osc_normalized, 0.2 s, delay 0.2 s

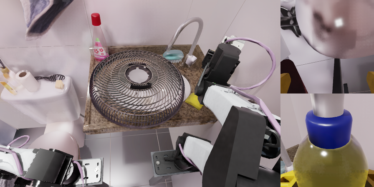R 304 -378 209, 75 -64 -16, -65 -76 0, 53. L 49 443 -274, -7 15 -99, 96 -26 -11, 94. Camera -87 0 553, 58 -11 -81, -11 -99 6

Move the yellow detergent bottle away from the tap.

[-0.008, -0.001, -0.023, -0.005, -0.001, -0.004, 0.71, 0.108, 0.002, 0.110, 0.027, -0.021, -0.067, -1.00]
